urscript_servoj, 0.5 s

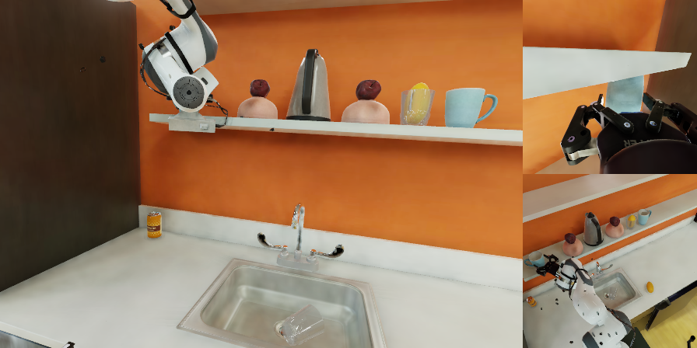R joints -21 2 28 -113 138 143 -147, 735 144 683, 86 51 7, -51 86 -2, 87. Camera -90 -349 576, 95 25 -16, 27 -96 5
servoj([-0.3689, 0.0417, 0.4871, -1.9687, 2.4122, 2.5024, -2.5727])
rq_move(0)

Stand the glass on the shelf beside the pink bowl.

servoj([-0.4453, -0.2745, 0.3060, -2.3298, 2.0469, 2.2661, -2.1076])
